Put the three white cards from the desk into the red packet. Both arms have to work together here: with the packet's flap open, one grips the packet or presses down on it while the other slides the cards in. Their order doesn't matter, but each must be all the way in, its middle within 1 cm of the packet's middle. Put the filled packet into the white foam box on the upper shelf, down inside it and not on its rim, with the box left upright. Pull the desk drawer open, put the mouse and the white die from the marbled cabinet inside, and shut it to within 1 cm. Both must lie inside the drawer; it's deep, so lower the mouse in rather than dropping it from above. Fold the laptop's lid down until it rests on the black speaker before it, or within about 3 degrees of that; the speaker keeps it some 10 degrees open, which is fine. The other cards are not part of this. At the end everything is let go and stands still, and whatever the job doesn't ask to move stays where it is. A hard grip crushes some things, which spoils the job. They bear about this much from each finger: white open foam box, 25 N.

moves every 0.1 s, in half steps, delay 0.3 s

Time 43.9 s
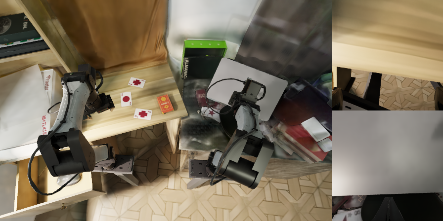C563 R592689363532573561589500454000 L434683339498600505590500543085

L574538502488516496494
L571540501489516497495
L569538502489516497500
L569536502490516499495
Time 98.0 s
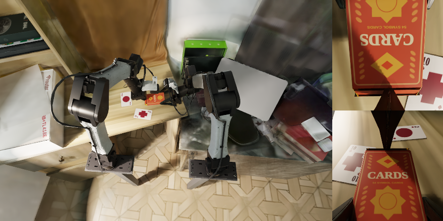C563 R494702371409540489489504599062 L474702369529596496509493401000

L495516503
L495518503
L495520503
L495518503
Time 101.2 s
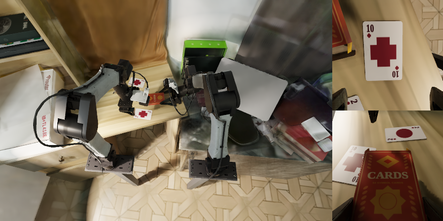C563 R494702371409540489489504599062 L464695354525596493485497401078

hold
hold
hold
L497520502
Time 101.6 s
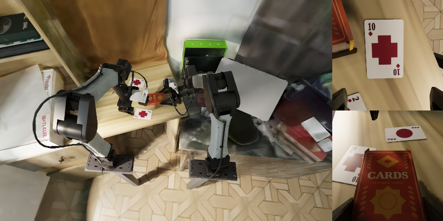C563 R494702371409540489489504599062 L464695354526596493485497401078

L493540504
L490562499
L489572493
L494578490492500502500
L496580486490500504500
L498568485489500502500
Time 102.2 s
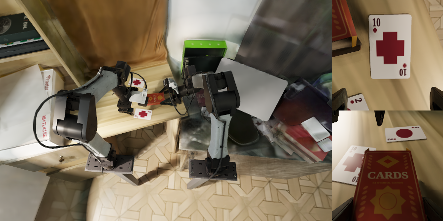C563 R494702371409540489489504599062 L463701356526596497486501401078

L498558485489500502500
L500542488491500501495
L500530488492500502495
L498522489494500501493
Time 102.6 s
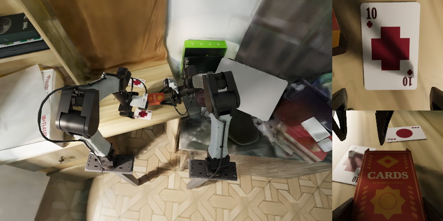C563 R494702371409540489489504599062 L462709355526597497486500401078

L498522489494500501493
L500522488494500501493
L498520489494500501493
L499516491494500501493
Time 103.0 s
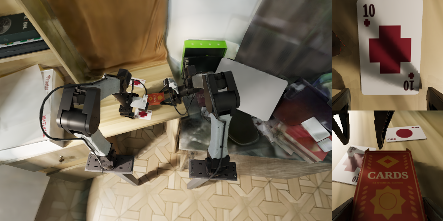C563 R494702371409540489489504599062 L462711355526597496486500401069

L500510496496500500493
L500508496497500499493
L500508493496500500493
L500506493496500500493
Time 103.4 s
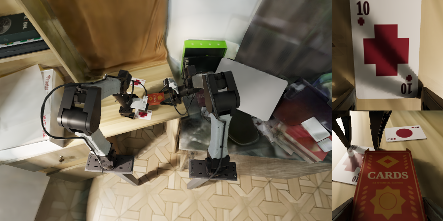C563 R494702371409540489489504599062 L462712355526597495486499401059

L500506493496500500493
L500506493496500500495
L500506493496500500495
L501502497498500501506
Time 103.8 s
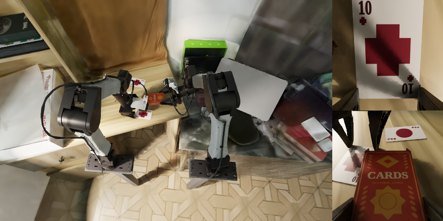C563 R494702371409540489489504599062 L462712355526597495486499401055

L502496503500500500500
L501490506502500499500
L503482512504500500500
L504472514
L502460515506500499500
L485446518506500499500
L470434523511500498500
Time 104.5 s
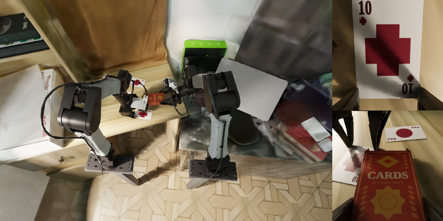C563 R494702371409540489489504599062 L462712354525597494486498401055

L458432516515492498500
L455434507517484497500
L454444490517474497500
L456460473512466497500
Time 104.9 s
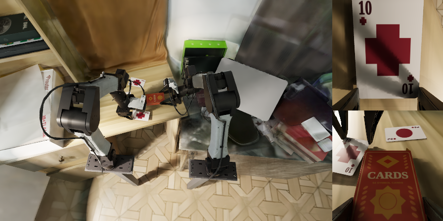C563 R494702371409540489489504599062 L457708352525596489489492401055

L458470458508462498500
L460474457505458497500
L460474457505458497500
L460476457505456497500
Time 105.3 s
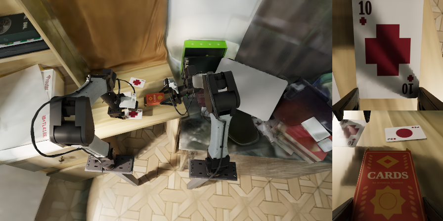C563 R494702371409540489489504599062 L449703347526596497504496400055

L463476466507456496500
L466478479507456496500
L483482515504470495500
L500488547504484495500
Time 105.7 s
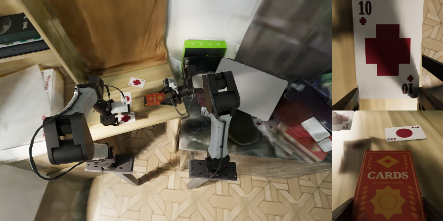C563 R494702371409540489489504599062 L441701338526596502527495404055

L512488570503494493500
L515480589509496495500
L516476596513498494500
L518478595513498494500
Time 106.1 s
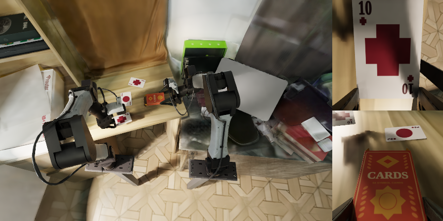C563 R494702371409540489489504599062 L439703340527596500538490408055

L521478592510498494500
L525478590510498494500
L521478569510498494500
L529478555511498495500
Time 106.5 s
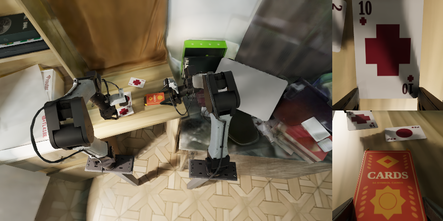C563 R494702371409540489489504599062 L441703351528596500538489408055

L536478548511498495500
L541480548511498495500
L529478541511498495500
L528478534511496495500
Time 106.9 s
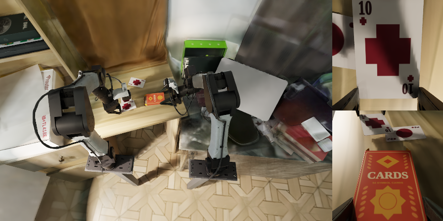C563 R494702371409540489489504599062 L444704358528596499537488408055

L527476533511498495500
L530476531511498495500
L528478530511498495500
L528478530511498495500
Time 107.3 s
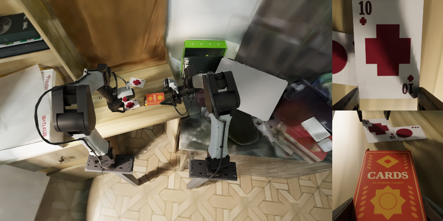C563 R494702371409540489489504599062 L447705359528596499537488408055

L528480527511498495500
L526480527510498494500
L519480524509498495500
L515480521509498495500
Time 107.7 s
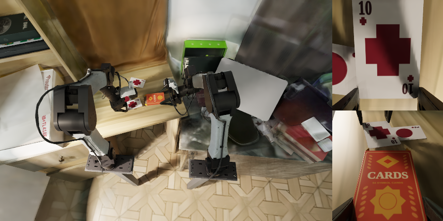C563 R494702371409540489489504599062 L450705360528596500537489408055

L515478521509498495500
L513478520509500495500
L513478520509500495500
L513478520510500496500
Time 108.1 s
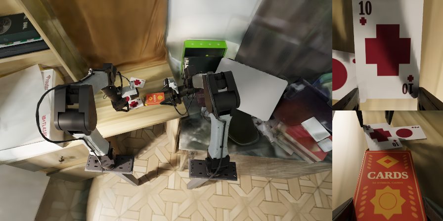C563 R494702371409540489489504599062 L451705360528596500538489408055

L511478522510500496500
L508482516508500498500
L505486511505500497500
L501490506
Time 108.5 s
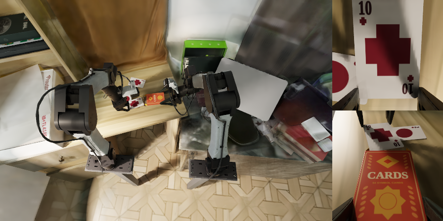C563 R494702371409540489489504599062 L452705362529596501538490408055

L500492504
L499496503
L498496501
hold
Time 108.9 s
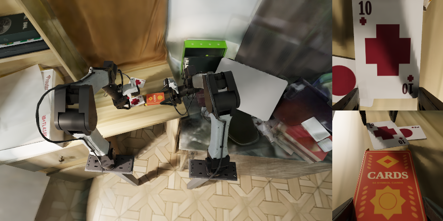C563 R494702371409540489489504599062 L453703363530595503538491408055

hold
hold
hold
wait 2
L503506501502498499508
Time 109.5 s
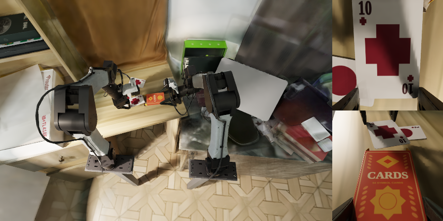C563 R494702371409540489489504599062 L453703363530595504538491408055

L506512499503498498500
L514512496
L521514485
L524518478492498498500
L521518478492498498500
L517518473492498498500
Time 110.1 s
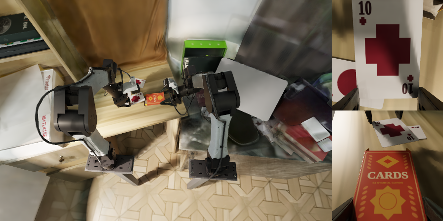C563 R494702371409540489489504599062 L454702366531595509538496407055

L516516469492500498500
L518516464493500497500
L518516464493502497500
L518516464491504496500
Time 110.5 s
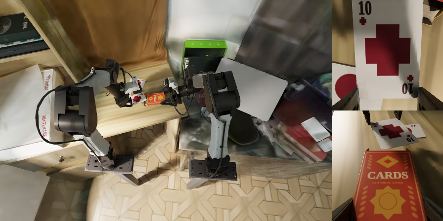C563 R494702372409541489490504599062 L455702366530595509540496408055

L515518467491506496500
L506518475492508498500
L504520479493512500500
L503520482493516500500
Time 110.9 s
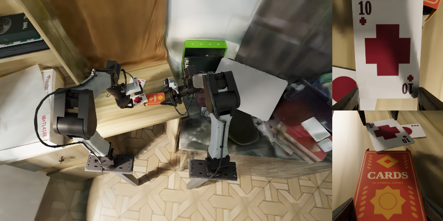C563 R494702371409541489490504599062 L457702364531595509539496408055

L501520486491518501500
L502520492491518501500
L502518499493518500500
L502518503493520500500
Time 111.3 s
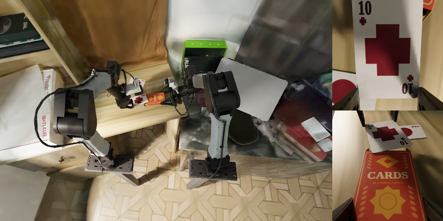C563 R494702371409540489489504599062 L457702363532594508534496406055

L502518503493522500500
L505520504496522500500
L506520506496522500500
L504520500493516500500
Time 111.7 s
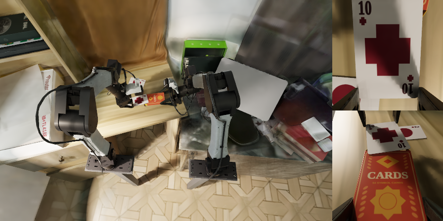C563 R494702371409540489489504599062 L458702365532594505525496403055

L502520496493510500500
L501520490491506501500
L501520490491504501500
L501520490491502501500
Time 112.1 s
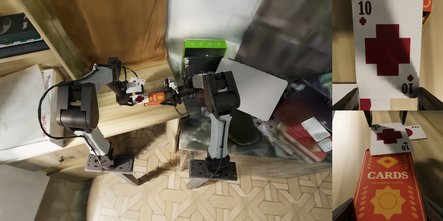C563 R494702371409540489489504599062 L458702367533594504518498402055

L501520490491502501500
L499518491491502501500
L498514489494502501500
L498510492
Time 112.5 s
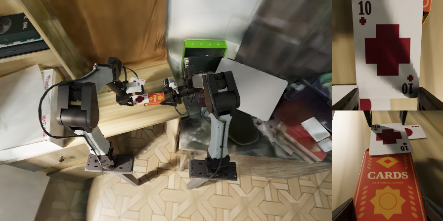C563 R494702371409541489489504599062 L458702367533594503517497401055

L499506494
L499506494
L499506494
L499506494
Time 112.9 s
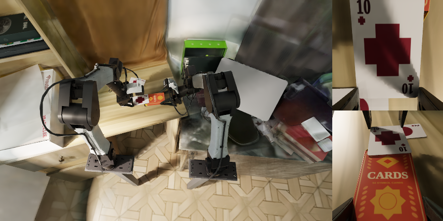C563 R494702371409541489489504599062 L458703367534594501516495401055

L499506494
L497506495
L499506494
L499504494
L498504497
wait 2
L487502498
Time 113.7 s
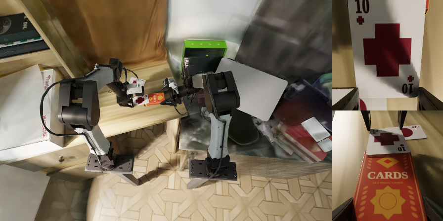C563 R494702371409540488489504599062 L458704366533594500516495401055

L477502497
L475502497
L472500496498490504500
L475496497498482508500
L476494496497476511500
L475490494495468515500
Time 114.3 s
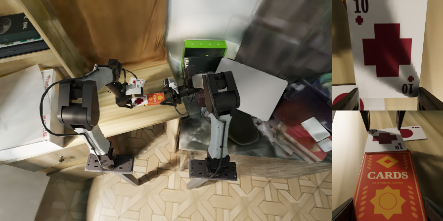C563 R494702371409540488489504599062 L456705365533595499516494401055

L474484495497462518500
L479478501499464514506
L488474507505474509500
L496474509507484503500
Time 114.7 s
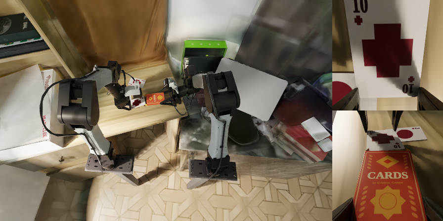C563 R494702371409539488489504599062 L453707363526597497527489404055

L500474512509490499506
L502476511509494499500
L500500500500500500500
L500500500500500500506
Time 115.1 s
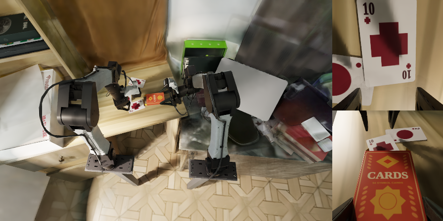C563 R494702371409539488489504599062 L451706362521598497536489407050

hold
hold
L502504499499500498506
hold
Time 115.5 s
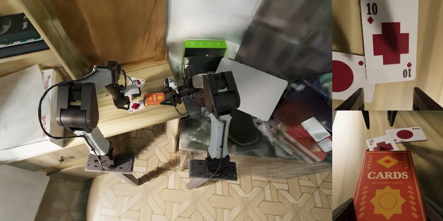C563 R494702371409539488489504599062 L451705362521598498537491408045

hold
L502502499497500499506
hold
hold
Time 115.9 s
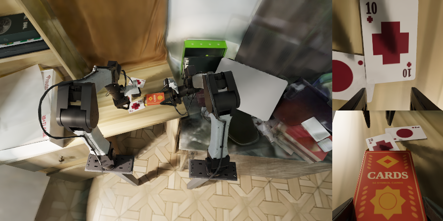C563 R494702371409540488489504599062 L451706362521598498537491408042

L501502502500500500506
hold
hold
L500502500499500498506
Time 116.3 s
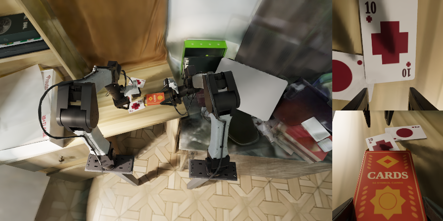C563 R494702371409540488489504599062 L451706362520598498537490408037

hold
hold
hold
hold
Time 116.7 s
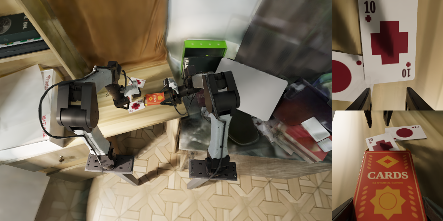C563 R494702371409540488489504599062 L451706362520598497537490408032

L514456501511498495540
L529412501523496491540
L526414505523496491526
L519438512521496492508
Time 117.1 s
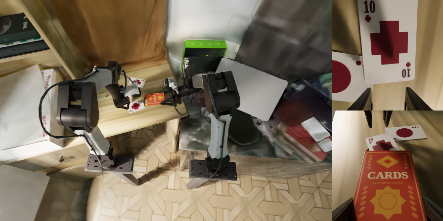C563 R494702371409540488489504599062 L451706361521598497537489408051

L508470514511496495500
L506480510508498498500
L505480509506500499500
L505480509506500499500
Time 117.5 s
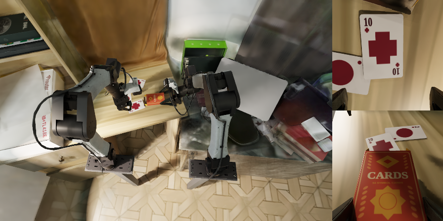C563 R494702371409540488489504599062 L454698361524597504538494408078

L505480511508500498500
L504484510508500498500
L501488506
L501494502
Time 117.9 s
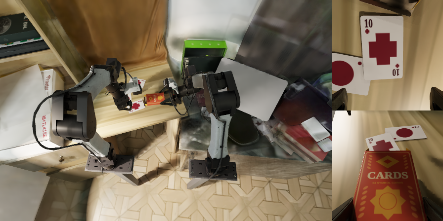C563 R494702371409540488489504599062 L455697361524597505538495408078

hold
hold
hold
L495522499
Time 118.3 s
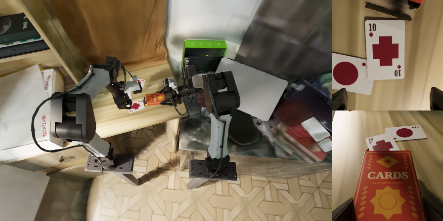C563 R494702371409540488489504599062 L455695362525597507538496408078

L491542496501500502500
L487564489
L483580475492498502500
L484584474490500504500
L485586476489500505500
L486582473486500504500
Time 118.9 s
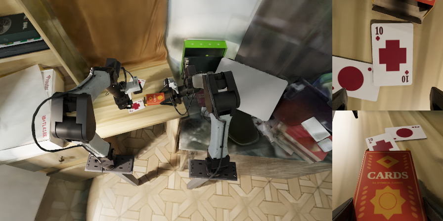C563 R494702371409540488489504599062 L455700364525596512538501408078

L486572473486500504500
L487554475488500503495
L487542475490500504495
L488536477490500504493
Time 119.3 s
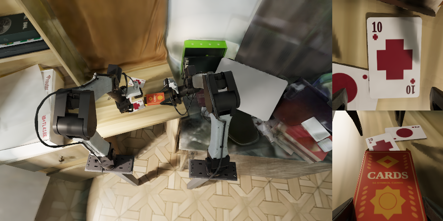C563 R494702371409540488489504599062 L455708363525596512539501408078

L488534477490500504493
L486532478490500504493
L486532478490500504493
L489526481490500504493
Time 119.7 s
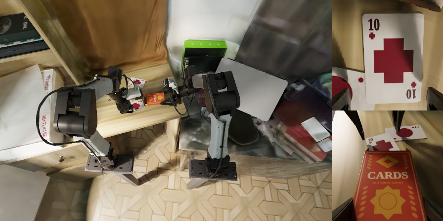C563 R494702371409540488489504599062 L455709363525596512539501408069

L494516490495500503493
L495510491497500502493
L495510491495500503493
L496510490494500501493
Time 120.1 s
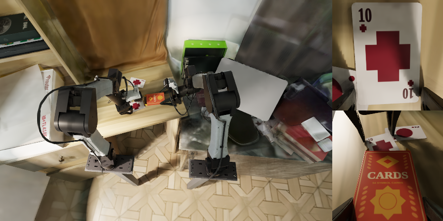C563 R494702371409540488489504599062 L454712362525596509539499408059

L496510490494500501493
L496510490494500501495
L496510490496500500495
L498504497498500501506
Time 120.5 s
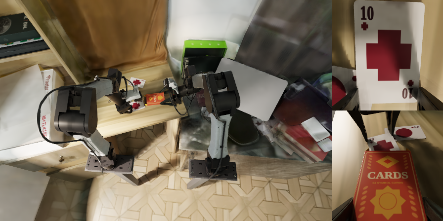C563 R494702371409540488489504599062 L453712362525596510538500408054

L497498499
L498490504501500502500
L498482508
L497472511505500501500
L498462513
L485452514505498501500
